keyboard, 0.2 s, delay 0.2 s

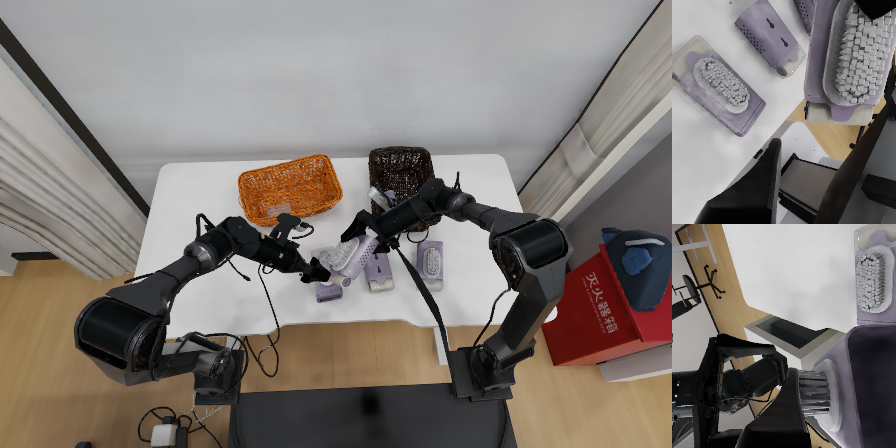R 53 791 401, -77 60 -21, 64 76 -14, 66. L -45 778 331, 67 74 1, 62 -56 -54, 91. Camera 1014, 1 87 50, 100 -1 0

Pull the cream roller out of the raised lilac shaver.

R> x41
